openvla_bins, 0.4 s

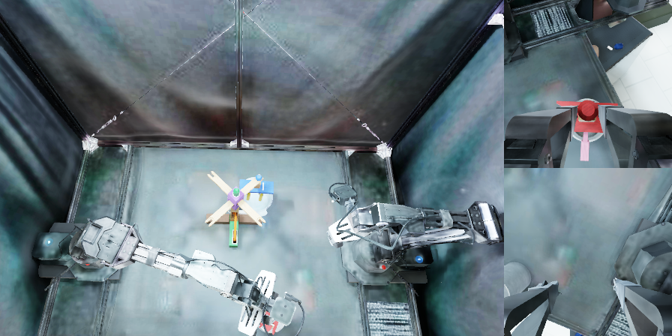R 261 202 998, -17 42 89, 92 -25 30, 51. L 59 376 896, 52 58 63, -39 82 -42, 20. Camera 1228, 3 -43 -90

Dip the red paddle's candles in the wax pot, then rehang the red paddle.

128 128 128 128 128 128 218 105 106 131 130 122 139 0
